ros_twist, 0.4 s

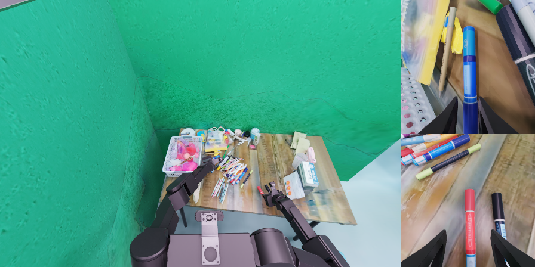R 378 -371 75, 67 21 -71, 31 -95 0, 51. L 673 -30 29, 73 -11 -67, -66 -34 -67, 24. Camera -128 11 1171, 69 1 -73, -1 -100 -3

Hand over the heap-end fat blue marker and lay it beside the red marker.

right_twist: {linear: {x: 0.000, y: 0.000, z: 0.000}, angular: {x: 0.00, y: 0.00, z: 0.00}}
right_gripper: {position: 0.052}
left_twist: {linear: {x: 0.003, y: 0.003, z: -0.005}, angular: {x: 0.00, y: 0.00, z: 0.00}}
left_gripper: {position: 0.025}
